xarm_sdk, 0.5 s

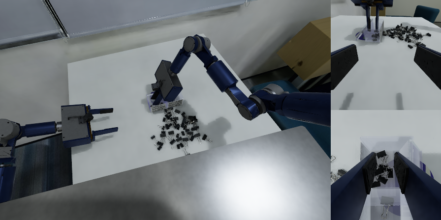R 542 -71 49, -2 46 -89, 100 4 0, 26. L 464 124 85, 11 -93 -35, -99 -12 0, 86. Base. Head -14 58. Camera 117 -14 655, 51 -13 -85, -25 -97 0
right.set_servo_cartesian([542.3, -71.5, 48.6, 179.9, -27.2, 92.3])
right.set_gripper_position(252)
left.set_servo_cartesian([463.8, 123.9, 85.5, -179.5, -69.4, -83.5])
left.set_gripper_position(850)
base.move(0.0, 0.0, 0.0)
head.move(-14.1, 58.0)

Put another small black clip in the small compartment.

right.set_servo_cartesian([544.6, -70.3, 87.7, 179.2, -27.2, 92.8])
right.set_gripper_position(249)
left.set_servo_cartesian([464.0, 124.2, 85.3, -179.6, -69.3, -83.4])
base.move(0.0, 0.1, 0.0)
head.move(-14.0, 57.9)
